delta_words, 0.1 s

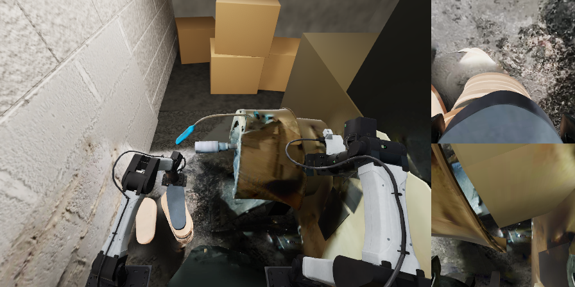R 362 522 355, 1 90 44, 100 0 -3, 98. L -197 994 546, 2 100 9, 100 -1 -4, 88. Camera 1170, 2 75 66, 100 -3 0

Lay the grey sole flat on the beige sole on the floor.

R right 0 open 1 L left 33 up 15 away 8 tipaway 2 cw 1 tipright 1 close 41
